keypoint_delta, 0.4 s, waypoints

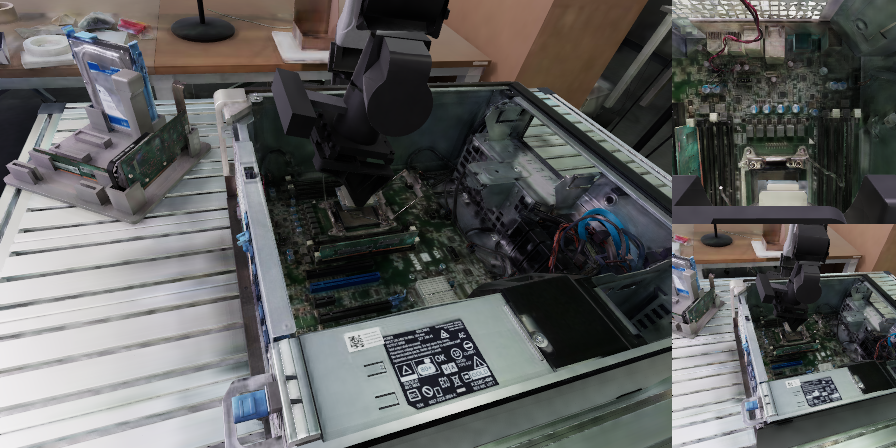R 68 327 391, -25 97 -3, -27 -4 96, 39. Camera 398, 8 71 70, 99 -11 0

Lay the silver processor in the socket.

R503508497502502509505501498
